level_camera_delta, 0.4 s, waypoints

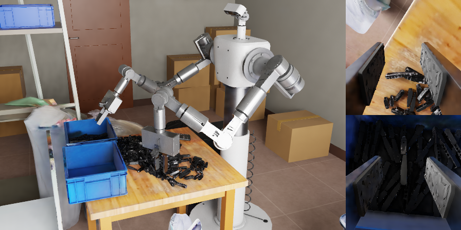R -414 729 1905, -56 80 -23, -38 0 92, 42. L -50 755 1404, 2 100 4, -82 -1 57, 35. Camera 906, 0 34 94, 100 0 0

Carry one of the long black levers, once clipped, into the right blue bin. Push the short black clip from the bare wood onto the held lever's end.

R498497501500500501499 L500499497500500500499
